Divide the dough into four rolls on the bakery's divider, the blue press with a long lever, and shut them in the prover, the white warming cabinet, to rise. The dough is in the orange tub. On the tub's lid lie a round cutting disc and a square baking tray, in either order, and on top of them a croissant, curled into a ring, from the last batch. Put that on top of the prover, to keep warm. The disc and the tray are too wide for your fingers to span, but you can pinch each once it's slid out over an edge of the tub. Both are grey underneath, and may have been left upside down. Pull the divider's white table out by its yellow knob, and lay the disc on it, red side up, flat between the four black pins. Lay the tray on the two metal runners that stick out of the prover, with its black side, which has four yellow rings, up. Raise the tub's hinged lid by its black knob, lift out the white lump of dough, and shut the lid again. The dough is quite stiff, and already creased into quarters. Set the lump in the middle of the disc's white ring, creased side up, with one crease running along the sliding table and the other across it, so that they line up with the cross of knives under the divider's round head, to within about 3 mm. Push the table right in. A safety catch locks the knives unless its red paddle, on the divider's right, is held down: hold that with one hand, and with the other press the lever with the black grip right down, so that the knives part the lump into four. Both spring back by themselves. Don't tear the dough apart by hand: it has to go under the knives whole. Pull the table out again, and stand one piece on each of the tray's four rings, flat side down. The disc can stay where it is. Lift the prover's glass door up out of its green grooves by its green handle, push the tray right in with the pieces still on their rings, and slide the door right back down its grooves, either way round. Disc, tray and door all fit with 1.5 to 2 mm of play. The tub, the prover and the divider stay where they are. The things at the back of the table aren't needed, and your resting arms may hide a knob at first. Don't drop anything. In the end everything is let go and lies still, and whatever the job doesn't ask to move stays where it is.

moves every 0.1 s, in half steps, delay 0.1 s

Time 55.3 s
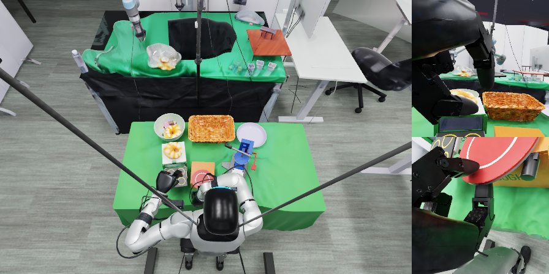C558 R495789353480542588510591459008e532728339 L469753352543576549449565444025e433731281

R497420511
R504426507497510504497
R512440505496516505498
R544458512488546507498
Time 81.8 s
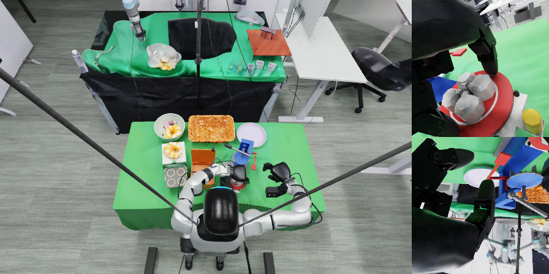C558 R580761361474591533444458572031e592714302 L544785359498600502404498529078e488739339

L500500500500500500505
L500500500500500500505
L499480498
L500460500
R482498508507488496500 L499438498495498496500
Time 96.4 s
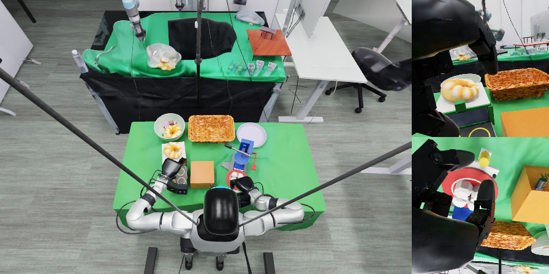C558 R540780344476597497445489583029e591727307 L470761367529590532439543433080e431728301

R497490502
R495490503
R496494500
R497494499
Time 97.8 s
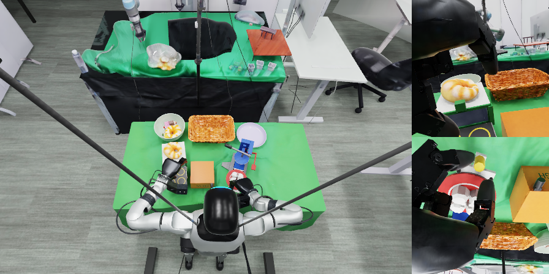C558 R538783344472596498447486584029e591731306 L470761367529590532439543433080e431728301

R500526500
R500516500
R500508500
R500504500500500500480
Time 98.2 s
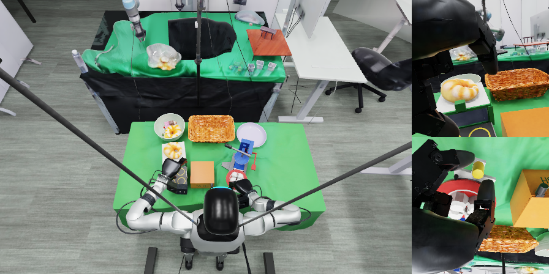C558 R538787344472596498447486584029e590734306 L470761367529590532439543433080e431728301

R500504500500500500480
R500504500500500500487
hold
R504502516504502491500
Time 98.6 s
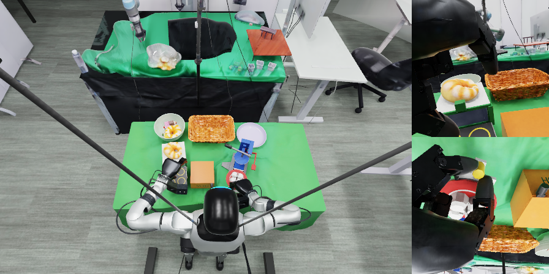C558 R539787344472596499447486584014e590734307 L470761367529590532439543433080e431728301

R510502535509504483500
R517502559515508473500
R521502571517510470500
R524502576518512467500
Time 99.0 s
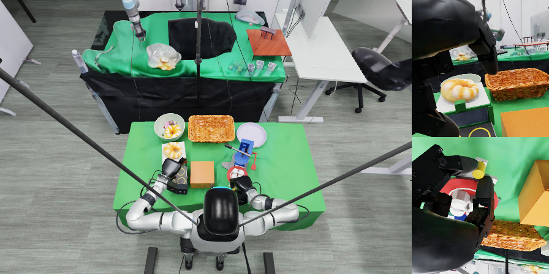C558 R541787351483598505448486584015e588735310 L470761367529590532439543433080e431728301

R524502576520510466500
R524500571518510467500
R524500567517510470500
R517500550512508477504
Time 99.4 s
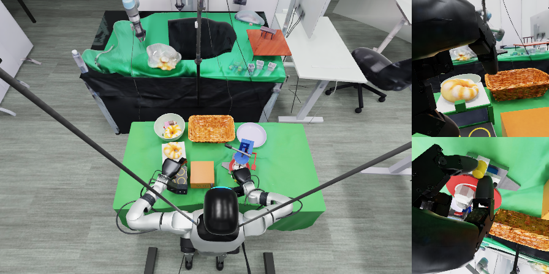C558 R544787364502599517450486586015e584737317 L470761367529590532439543433080e431728301

R514502538511506483500
R511500528507504487500
R511500524506504490500
R506500515503502494500
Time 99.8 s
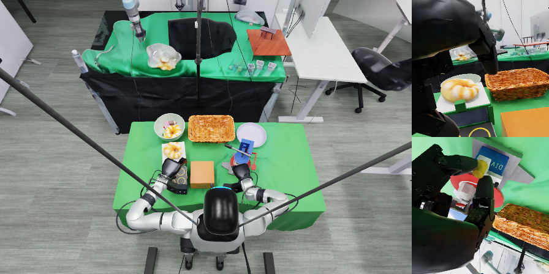C558 R546787370512597523451486586015e582738320 L470761367529590532439543433080e431728301

R505500509
R501500506
R500500504
R500500504
R500500504
R500500504
R500500504
R500500504500502500522 L519494510503506496500
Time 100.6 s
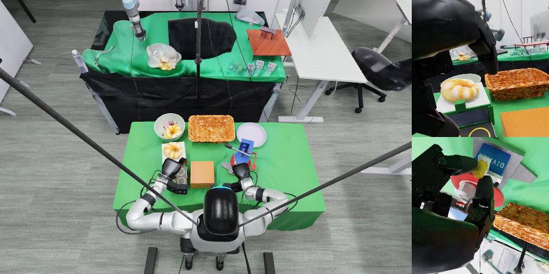C558 R546787371514596524451486586015e581738321 L470761367529590532439543433080e431728302

R500500504500502500522 L538488520504510491500
R497480499500502500514 L565482535506518490483
R496458497502500499510 L580482540507522492483
R496442493501502502508 L590480546505524497468
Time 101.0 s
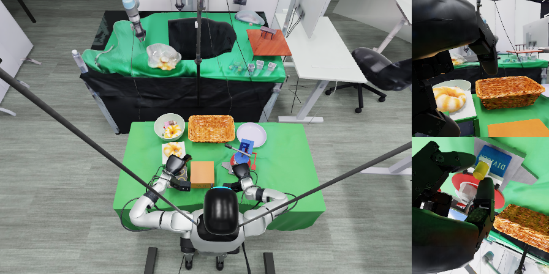C558 R547786371514596522452487587024e581738321 L478757372537587533437550440076e433733307

R501442493500504504506 L590484546504522503474
R519450497494510515491 L591482548502520508464
R535458501489516522490 L591484548501518513474
R551464510489520529484 L592482550499512519466
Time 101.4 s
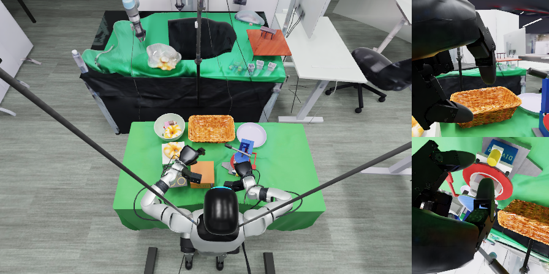C558 R549778369512597519456488589024e585733319 L496752380542585531429552452039e442739321

R557468516490522535487 L592482550498508522475
R566468525498522542485 L607474557500502532478
R571468529506522547491 L621470565500496541488
R556476535509516541500 L615476562506484547500
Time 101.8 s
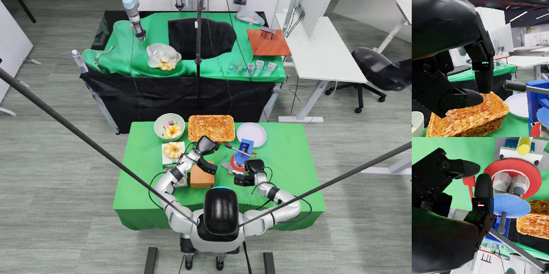C558 R561775370495599513471486595002e589728312 L516746389532590529420542458002e457736336

R545484544510512535500 L594488558510474547500
R528494542509506520500 L557496544512474539500
R519500535505502509500 L532498533514480529500
R510496522 L507498521510488517500
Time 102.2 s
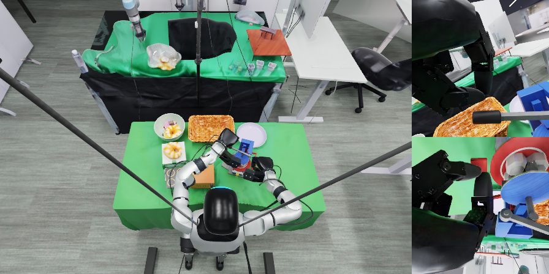C558 R567775376479596517479479596000e590728310 L533744397507594535416524451000e479727344

R510490513 L505494509507496508500
R507490508 L502490503506500503500
R505490509 L507488501505502502500
R507490508 L509488500505502502500
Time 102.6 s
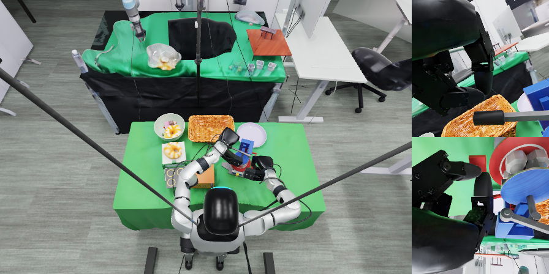C558 R568775377478596516479479596000e589729311 L533745399501593536417521448000e482726344

R505488509 L509488500
R504490507 L506490499
R503492505 L504494500
R504496503 L503496501
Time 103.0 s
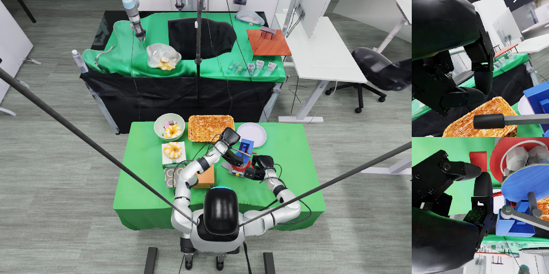C558 R568774378479596517479478595000e589729311 L534744399501593538417521449000e482726344

L502496499
hold
hold
hold
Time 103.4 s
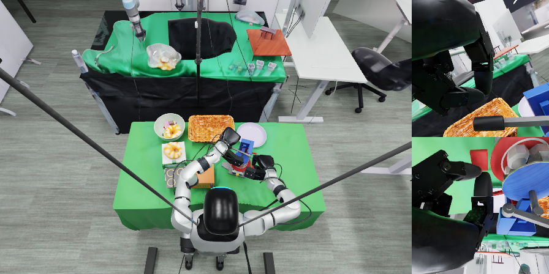C558 R568774378479596518480478595000e589729311 L534743399501592539417522449000e482726344

hold
R498512501 L498510501
R497524504 L498518501
R501534502 L498526501
R503542496 L498530501
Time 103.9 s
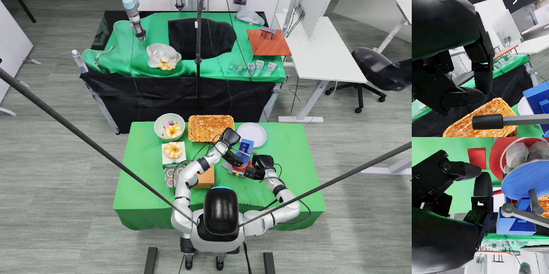C558 R568776379478596519480477595000e589731312 L534745399501592539416522450000e482726344

R507540492 L498520501
R509538491 L498512501
R509534491 L498506501
R509532491 L498506501
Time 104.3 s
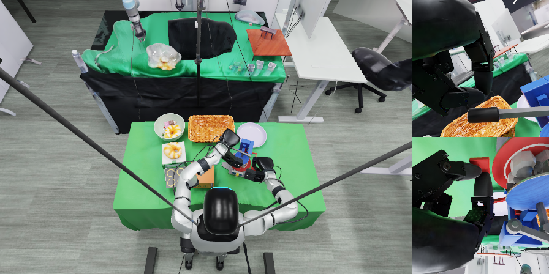C558 R570780379478596519480476595000e588733312 L534747399501592539416522450000e482727344

R508530489 L498506501
R505530488 L498506501
R503524489 L500506500
R501518490 L500504500
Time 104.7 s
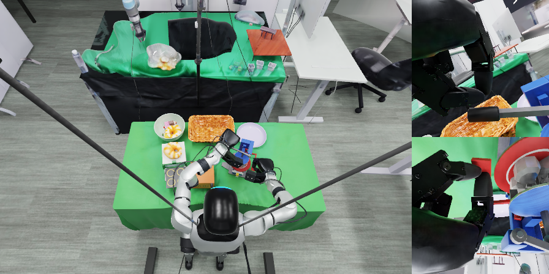C558 R570783378478595520480475595000e588735312 L534747399501592539417522449000e482727344

R499516489
R500516491
R500516491
R500516491
